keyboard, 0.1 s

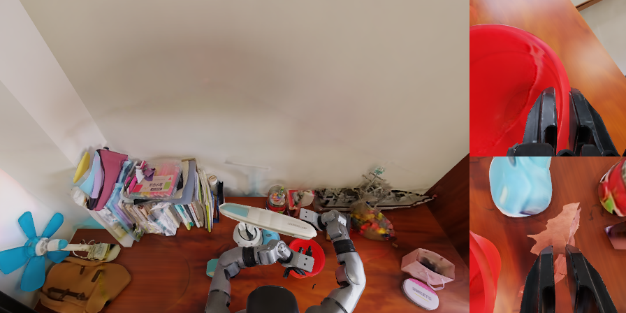R 259 883 413, -51 83 22, 29 -8 95, 9. L 235 886 237, 64 72 -27, -48 9 -87, 8. Camera 1034, -2 73 68, 100 3 0

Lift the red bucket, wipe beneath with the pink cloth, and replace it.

R> x9 L> a23 r6 s4 e1 x8
